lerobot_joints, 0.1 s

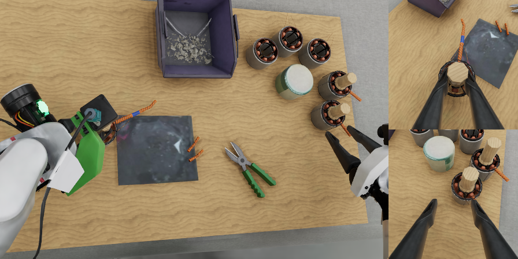R joints 4 -24 -15 -5 26 22 33, 271 -273 81, 79 16 -60, 20 -98 0, 40. L joints -33 43 -48 3 -42 -24 23, 291 107 92, 41 -68 -61, -86 -52 0, 18. Camera 161 202 712, 18 -33 -93, -10 -94 32
{"right_j1.pos": 4.4, "right_j2.pos": -24.5, "right_j3.pos": -14.5, "right_j4.pos": -5.2, "right_j5.pos": 25.9, "right_j6.pos": 21.9, "right_j7.pos": 33.0, "right_grip.pos": 98, "left_j1.pos": -33.5, "left_j2.pos": 43.2, "left_j3.pos": -48.0, "left_j4.pos": 2.7, "left_j5.pos": -42.0, "left_j6.pos": -24.2, "left_j7.pos": 23.0, "left_grip.pos": 43}

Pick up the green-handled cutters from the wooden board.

{"right_j1.pos": 7.8, "right_j2.pos": -24.4, "right_j3.pos": -14.4, "right_j4.pos": -7.3, "right_j5.pos": 25.5, "right_j6.pos": 23.7, "right_j7.pos": 30.8, "right_grip.pos": 100, "left_j1.pos": -36.0, "left_j2.pos": 41.7, "left_j3.pos": -50.0, "left_j4.pos": 4.7, "left_j5.pos": -40.6, "left_j6.pos": -29.9, "left_j7.pos": 22.2, "left_grip.pos": 13}
